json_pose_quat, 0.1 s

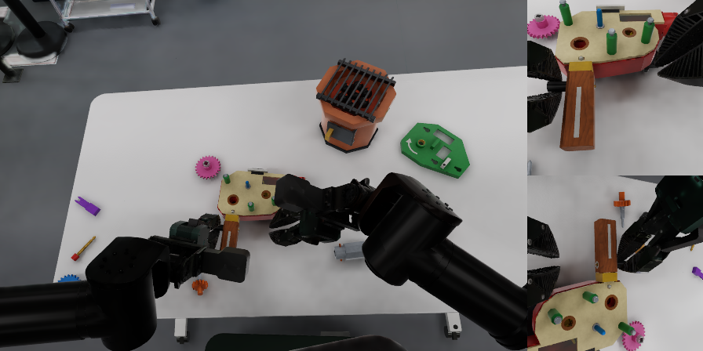R 392 50 76, 7 64 -77, 99 -10 0, 11. L 405 180 47, 50 -14 -85, -84 15 -52, 12. Camera 155 -3 854, 42 9 -90, 3 -100 -9
{"right": {"position": [0.392, 0.050, 0.076], "rotation": [0.227, -0.697, -0.630, -0.255], "gripper": 0.011}, "left": {"position": [0.405, 0.180, 0.047], "rotation": [0.152, -0.614, 0.741, -0.223], "gripper": 0.012}}

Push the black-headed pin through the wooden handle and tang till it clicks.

{"right": {"position": [0.391, 0.051, 0.076], "rotation": [0.227, -0.696, -0.631, -0.255], "gripper": 0.010}, "left": {"position": [0.406, 0.182, 0.049], "rotation": [0.152, -0.615, 0.741, -0.223], "gripper": 0.000}}
